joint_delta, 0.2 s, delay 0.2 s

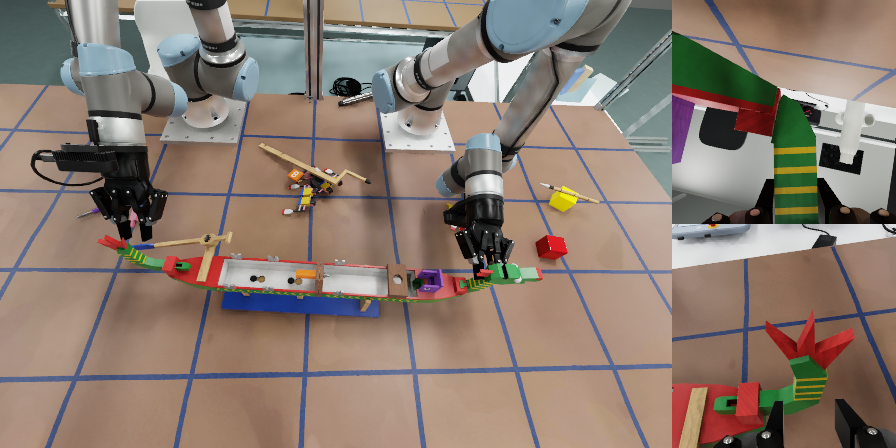R joints 74 -88 139 -186 -78 -6, 552 -339 190, 70 0 -71, -7 -100 -7, 37. L joints -64 -130 -134 69 56 175, 625 369 164, 96 -13 -23, 8 97 -22, 29. Camera 816 17 706, -50 7 -86, 2 100 6

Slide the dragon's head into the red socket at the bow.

R500500500500500500501 L504494502509491500514
